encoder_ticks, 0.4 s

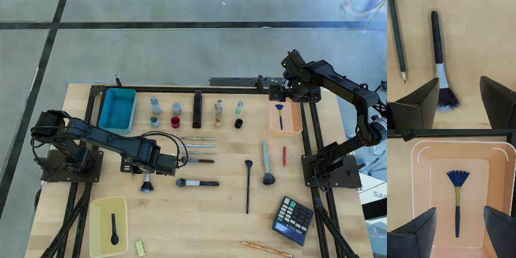R joints -62 86 60 -56 4 28, 258 -342 116, 16 -1 -99, -2 -100 0, 43. L joints -8 95 62 -59 -8 -98, -24 185 83, 13 2 -99, -2 -100 -2, 37. Camera -297 22 1046, 41 1 -91, 2 -100 0
1343,3025,2736,1414,2098,2363,43,1958,3123,2752,1377,1962,938,37

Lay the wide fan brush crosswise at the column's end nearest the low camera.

1343,3025,2736,1414,2098,2363,43,1957,3055,2668,1388,1950,856,38
